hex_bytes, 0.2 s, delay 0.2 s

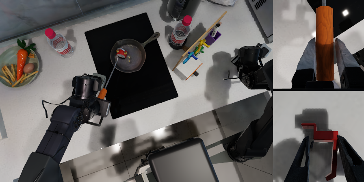R 474 864 271, 38 77 52, 76 7 -65, 34. L -133 726 80, 8 96 26, 96 -1 -28, 22. Camera 906, 0 99 16, 100 0 0

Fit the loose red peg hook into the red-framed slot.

7DD8657D1866659859FFF800800800800800800FF4
